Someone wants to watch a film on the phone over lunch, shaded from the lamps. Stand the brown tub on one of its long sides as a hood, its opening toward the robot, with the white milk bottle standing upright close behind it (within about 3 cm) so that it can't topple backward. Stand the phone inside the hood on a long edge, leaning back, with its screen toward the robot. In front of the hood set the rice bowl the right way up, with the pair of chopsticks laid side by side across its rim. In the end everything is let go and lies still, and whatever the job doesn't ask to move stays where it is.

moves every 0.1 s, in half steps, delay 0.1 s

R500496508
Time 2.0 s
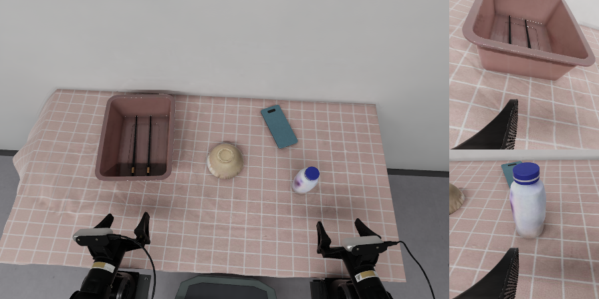C567 R576688280491543590600505508100 L436689285513542590597476497100

R501494516496500498500
R498488536496496496500
R493478554496494494500
R479474569500488494500
R471476573500486494500
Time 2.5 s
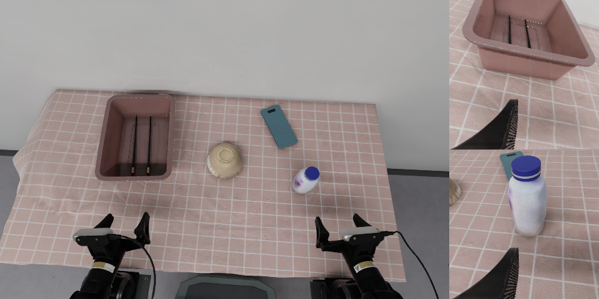C567 R575689286489551586599503510100 L436689285513542590597476497100

R475482557504488496500
R476488549504490496500
R478494543504492498500
R478496541502492498500
R480494539504492500500
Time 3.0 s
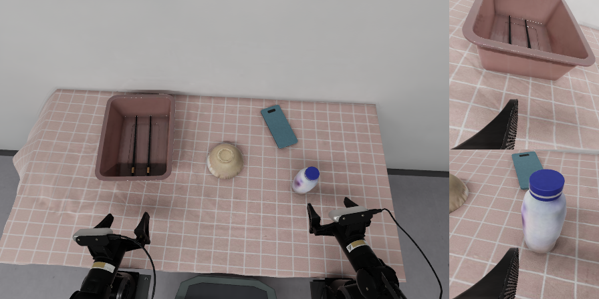C567 R570689294485553583599501517100 L436689285513542590597476497100

R482494533504492498500
R487492523504494500500
R487492521504494500500
R487494521
R487496521504496500500
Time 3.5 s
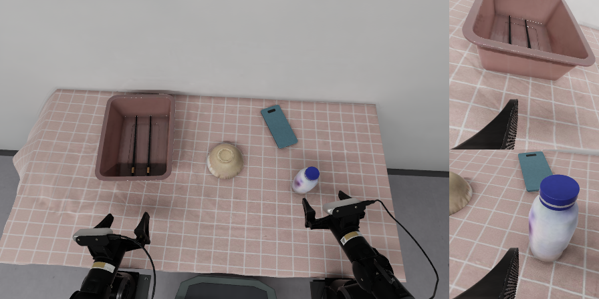C567 R568690298483554582598501520100 L436689285513542590597476497100

R487496523
R487496521504496498500
R491492518
R495490514
R496490510
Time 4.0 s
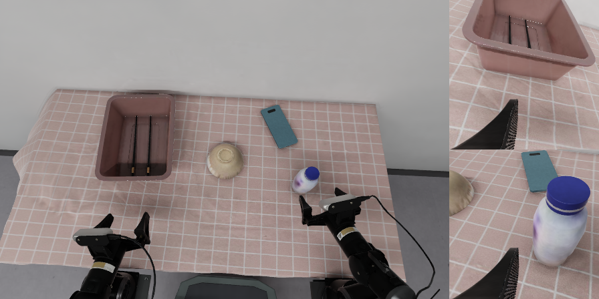C567 R567691300482554582598500521100 L436689285513542590597476497100

R496490508
R496490508
R496490508
R496492508
R498496504
R498498502
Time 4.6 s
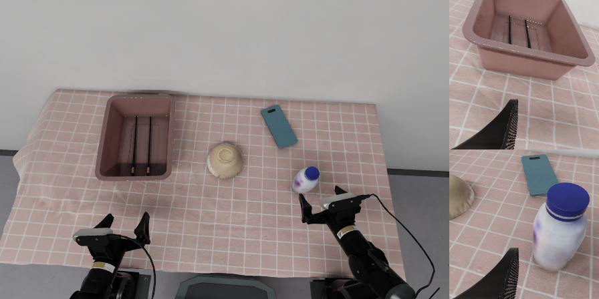C567 R567690301482553583598500522100 L436689285513542590597476497100

hold
hold
hold
R495508514
R491518528
R486528549500500500493
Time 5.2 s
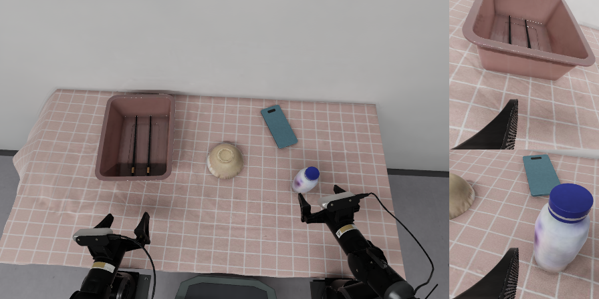C567 R566692303481554582597499523100 L436689285513542590597476497100

R485532561502500502493
R488522545
R490520541502500504491
R492520538502502502492
R495516530
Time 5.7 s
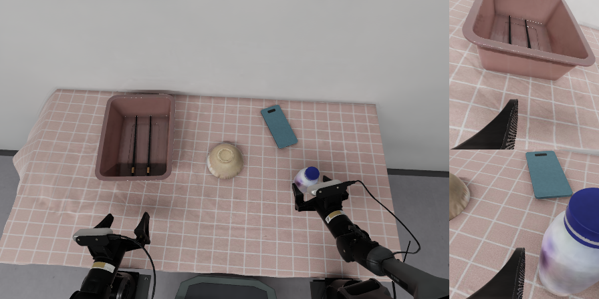C567 R563698312480554582597499525086 L436689285513542590597476497100

R499510524
R501508518
R503506512
R504504508
R504502504500502502460
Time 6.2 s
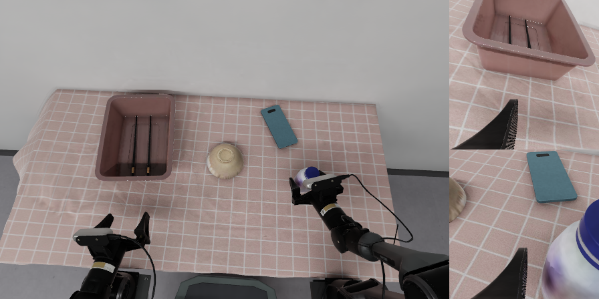C567 R562700316480554582597499524086 L436689285513542590597476497100

R504500502500502502460
R504500500500502502473
R504500500498502502484
R502500500500502502484
R502500500500502502484
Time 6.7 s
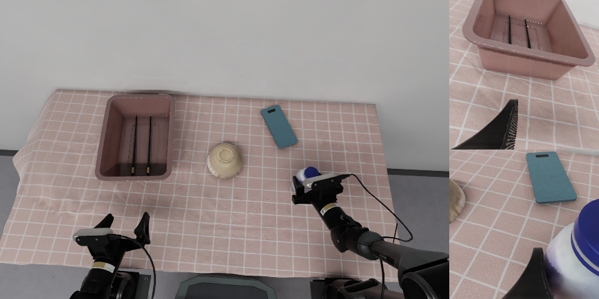C567 R562700316480553582597499524062 L436689285513542590597476497100

R502488498
R502474496
R502464494
R500452498
R498456506
